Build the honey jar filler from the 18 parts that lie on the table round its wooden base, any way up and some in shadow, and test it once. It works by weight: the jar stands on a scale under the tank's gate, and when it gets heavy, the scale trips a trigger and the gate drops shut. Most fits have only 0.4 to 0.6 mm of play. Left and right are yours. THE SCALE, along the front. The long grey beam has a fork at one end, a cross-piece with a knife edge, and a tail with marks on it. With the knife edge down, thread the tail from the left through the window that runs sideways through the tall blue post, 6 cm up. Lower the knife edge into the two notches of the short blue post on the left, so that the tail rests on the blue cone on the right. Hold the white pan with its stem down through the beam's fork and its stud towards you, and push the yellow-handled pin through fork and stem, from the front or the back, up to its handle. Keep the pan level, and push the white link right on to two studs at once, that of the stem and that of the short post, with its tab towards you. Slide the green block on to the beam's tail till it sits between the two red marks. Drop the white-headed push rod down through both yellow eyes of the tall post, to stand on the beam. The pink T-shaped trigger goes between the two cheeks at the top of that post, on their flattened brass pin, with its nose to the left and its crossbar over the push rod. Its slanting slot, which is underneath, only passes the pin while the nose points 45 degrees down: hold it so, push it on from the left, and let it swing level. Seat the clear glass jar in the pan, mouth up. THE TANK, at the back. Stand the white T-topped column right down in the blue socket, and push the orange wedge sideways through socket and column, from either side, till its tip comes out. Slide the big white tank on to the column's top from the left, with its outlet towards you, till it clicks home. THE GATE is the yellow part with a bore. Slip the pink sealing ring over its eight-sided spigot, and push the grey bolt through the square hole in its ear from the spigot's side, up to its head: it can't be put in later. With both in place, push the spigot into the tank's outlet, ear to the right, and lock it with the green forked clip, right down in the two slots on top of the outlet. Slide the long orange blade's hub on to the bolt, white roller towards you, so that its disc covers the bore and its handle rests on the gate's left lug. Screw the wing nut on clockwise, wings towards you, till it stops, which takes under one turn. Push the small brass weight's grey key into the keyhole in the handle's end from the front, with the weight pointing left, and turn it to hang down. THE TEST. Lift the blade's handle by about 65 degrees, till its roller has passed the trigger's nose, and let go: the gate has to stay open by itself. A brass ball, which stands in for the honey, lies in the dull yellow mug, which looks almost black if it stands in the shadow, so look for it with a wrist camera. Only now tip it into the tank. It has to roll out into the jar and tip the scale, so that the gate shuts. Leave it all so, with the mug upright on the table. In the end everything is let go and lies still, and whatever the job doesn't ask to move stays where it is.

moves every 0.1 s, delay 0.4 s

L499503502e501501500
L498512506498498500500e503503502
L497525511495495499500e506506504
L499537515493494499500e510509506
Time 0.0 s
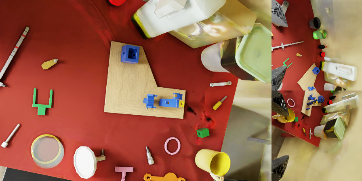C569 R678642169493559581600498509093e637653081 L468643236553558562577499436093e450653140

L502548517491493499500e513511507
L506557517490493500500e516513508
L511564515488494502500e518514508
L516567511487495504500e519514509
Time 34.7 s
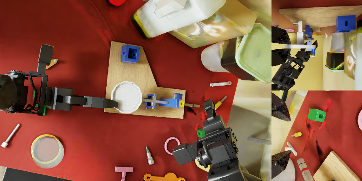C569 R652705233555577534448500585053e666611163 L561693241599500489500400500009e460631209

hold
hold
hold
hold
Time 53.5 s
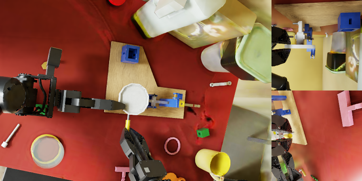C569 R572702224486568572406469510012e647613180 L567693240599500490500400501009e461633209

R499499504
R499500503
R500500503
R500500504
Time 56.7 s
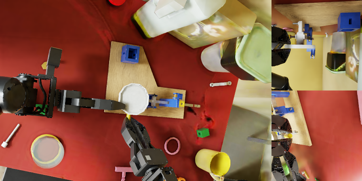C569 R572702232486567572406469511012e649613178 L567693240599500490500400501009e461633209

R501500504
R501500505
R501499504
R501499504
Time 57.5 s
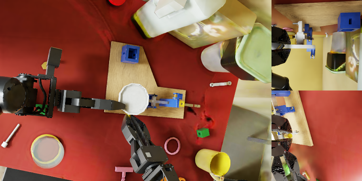C569 R572702233486568572406469511012e649612178 L567693240599500490500400501009e461633209

R501500504
R501500505
R501500505
R501499503
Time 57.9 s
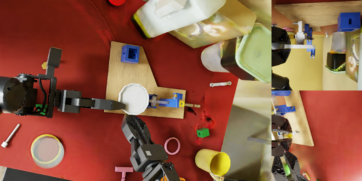C569 R572702234486568572406469511012e649612178 L567693240599500490500400501009e461633209

hold
hold
hold
R500500501499500500516
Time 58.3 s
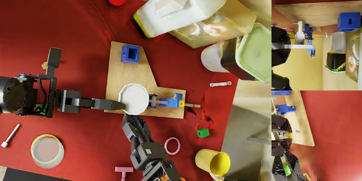C569 R573702235486567573406469511012e649612179 L567693240599500490500400501009e461633209

R500500501499500500516
R500499501500500500514
R499499500500500500506
hold
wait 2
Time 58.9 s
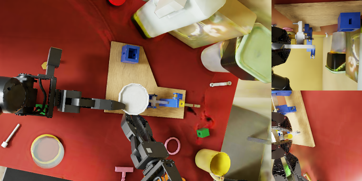C569 R573701236486568572406469511025e649611179 L567693240599500490500400501009e461633209

hold
R500496495
R501491490
R509478484500500500507
R518469478500500500507
R527462485500500499506
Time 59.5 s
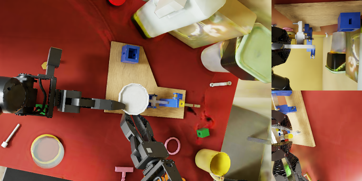C569 R572700235486568572406469511026e651609178 L567693240599500490500400501009e461633209

R532460494
R535457500
R535457500
R535457501
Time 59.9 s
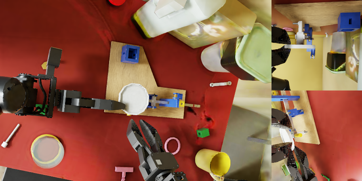C569 R577689229485568572406468510032e657602173 L567693240599500490500400501009e461633209

R534456501
R522473502
R509490502
R502503498
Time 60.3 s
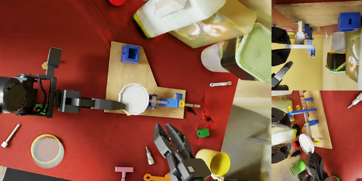C569 R591670229485568572405469510033e669586159 L567693240599500490500400501009e461633209

R502504497
R502504497
R503504498
R502502499
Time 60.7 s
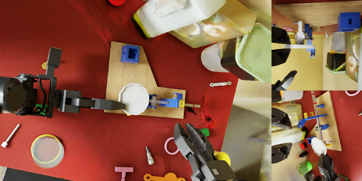C569 R595664230486567573406469510033e673581151 L567693240599500490500400501009e461633209

R501501499
R501501500
hold
hold
hold
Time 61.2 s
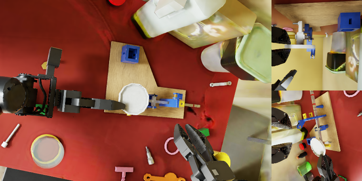C569 R595665229486568572405469511033e673581151 L567693240599500490500400501009e461633209

R502502502e500501500
R505505509501499499500e500501500
R511511518501497497500e500502502
R517517526502495495500e499502503
R524521531502494494500e498503504
R531527533500494493500e498504505
R540531534499494492500e498504506
R547533533498493491500e497505507
